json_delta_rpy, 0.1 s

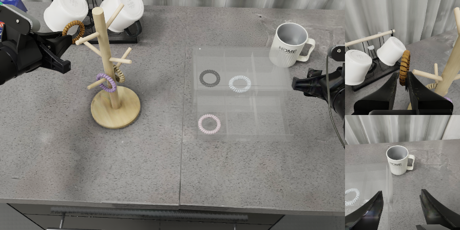R 435 -326 216, 84 -5 -54, -5 -100 0, 54. L 483 215 240, 80 -47 -36, -50 -86 1, 9. Camera -7 -33 793, 50 2 -87, 4 -100 0

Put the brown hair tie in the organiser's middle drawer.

{"right": {"grip": 0.56}, "left": {"position": {"x": -20.1, "y": -2.2, "z": 0.9}, "rotation": {"roll": -2.3, "pitch": 4.1, "yaw": 2.1}, "grip": 0.03}}
